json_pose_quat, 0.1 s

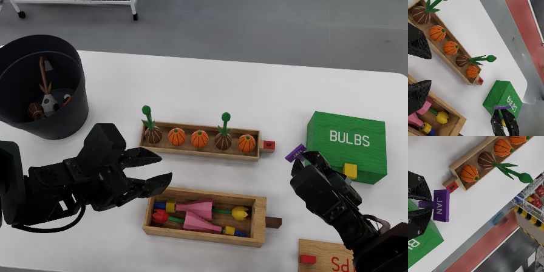R 458 -209 111, 77 22 -59, 58 -64 51, 11. L 391 81 166, 48 -57 -67, -76 -65 0, 34. Camera 151 -25 831, 43 4 -90, 10 -100 0
{"right": {"position": [0.458, -0.209, 0.111], "rotation": [0.089, 0.791, 0.414, 0.441], "gripper": 0.011}, "left": {"position": [0.391, 0.081, 0.166], "rotation": [0.172, 0.829, -0.383, 0.369], "gripper": 0.034}}

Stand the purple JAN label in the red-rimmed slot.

{"right": {"position": [0.475, -0.202, 0.108], "rotation": [0.057, 0.843, 0.267, 0.463], "gripper": 0.000}, "left": {"position": [0.391, 0.080, 0.166]}}
